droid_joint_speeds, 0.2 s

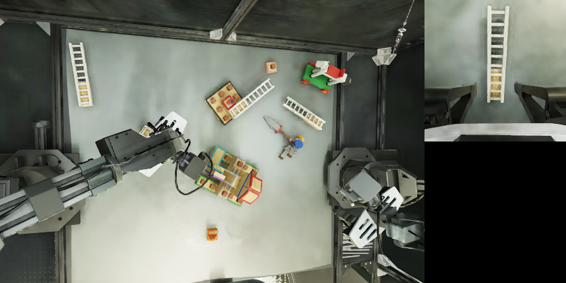R joints 9 -29 35 0 85 60, -37 -270 194, -1 1 -100, -64 77 1, 36. L joints 21 1 34 1 56 57, 128 186 57, 0 -1 -100, -84 55 -1, 53. Camera 144 198 711, -3 -24 -97, 1 -97 24

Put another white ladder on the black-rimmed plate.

[0.00, 0.00, 0.00, 0.00, 0.00, 0.00, 0.35, 0.01, 0.15, 0.09, 0.00, -0.23, 0.01, 0.01]
